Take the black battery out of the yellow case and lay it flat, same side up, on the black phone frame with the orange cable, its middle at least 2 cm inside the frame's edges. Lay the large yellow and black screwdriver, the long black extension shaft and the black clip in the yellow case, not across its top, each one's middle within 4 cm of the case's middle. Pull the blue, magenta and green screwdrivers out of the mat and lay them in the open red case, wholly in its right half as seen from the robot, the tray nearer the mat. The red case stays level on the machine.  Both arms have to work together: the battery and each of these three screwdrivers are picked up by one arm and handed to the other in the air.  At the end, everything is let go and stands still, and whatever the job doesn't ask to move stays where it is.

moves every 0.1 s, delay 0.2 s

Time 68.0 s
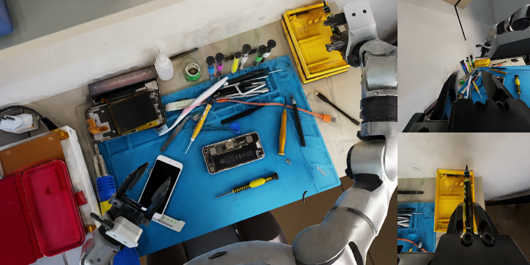C580 R572702338486579559595494531017e570658268 L485676266560485578578534447041e455678186

R495511504502501495490
R497512503502501496490
R499512502
R500511501
R501510500
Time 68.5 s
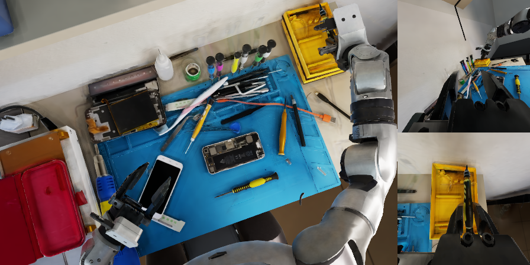C580 R571706338491579561595488529017e569661268 L485676266560485579578534447041e455678186

R500508500
R500508500
R499506500
R498503500
R497501501500499500514
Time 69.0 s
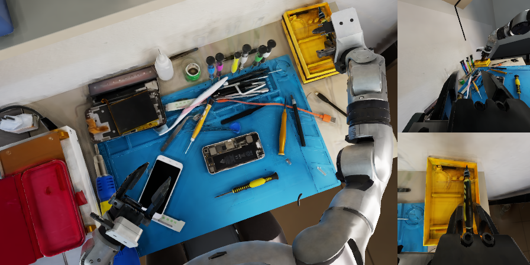C580 R571710338492579561595487528017e568662268 L485676266560485579578534447041e455678186

R497501501500499500508
R498501500500499500505
R498501499
R498501500
hold
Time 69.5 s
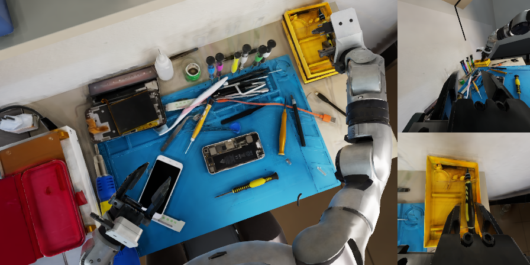C580 R571710339492578562595487529025e567662268 L485676266560485579578534447041e455678186

hold
R500496499
R500491498
R500486498
R500482499
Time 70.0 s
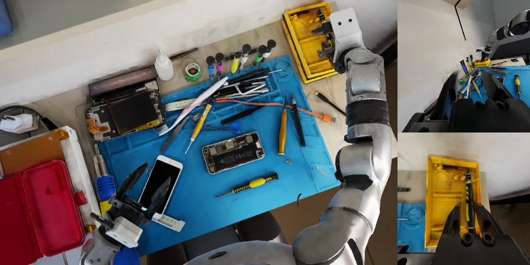C580 R571710338492579561595487529025e568662268 L485676266560485579578534447041e455678186

R500482498
R501483495500499501500
R502486492500497501500
R502488489499496502500
R502491488499495502530
